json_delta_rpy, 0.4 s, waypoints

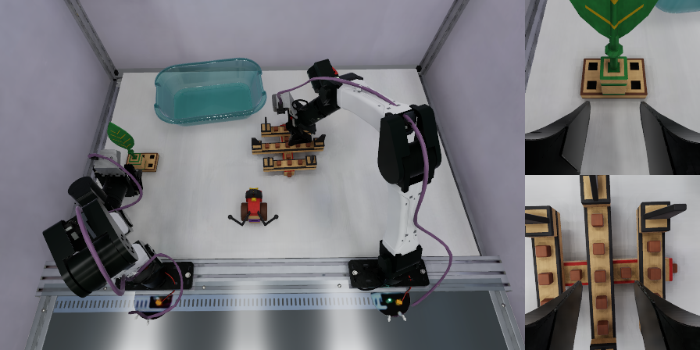R 391 -65 92, -1 70 -71, 100 3 1, 51. L 285 404 72, 96 -2 -26, -2 -100 0, 51. Camera -165 17 872, 48 0 -88, -1 -100 -1

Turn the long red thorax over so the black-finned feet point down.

{"right": {"position": {"x": -10.3, "y": 30.2, "z": -47.9}, "rotation": {"roll": -0.2, "pitch": 0.7, "yaw": 0.1}, "grip": 0.60}}
